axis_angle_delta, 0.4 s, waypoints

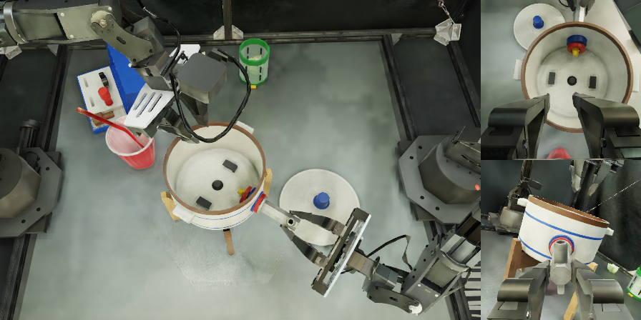R -128 -103 157, 56 83 0, 79 -53 32, 22. L -7 45 263, -22 -43 -88, -89 46 0, 24. Camera -317 -14 778, 44 -1 -90, -3 -100 0

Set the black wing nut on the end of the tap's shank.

right position: 0.0 0.0 0.0; rotation: 0.99 0.15 -0.04 0.1; gripper: 0.0
left position: 12.0 10.6 -0.3; rotation: 0.22 -0.08 0.97 16.1; gripper: 2.4
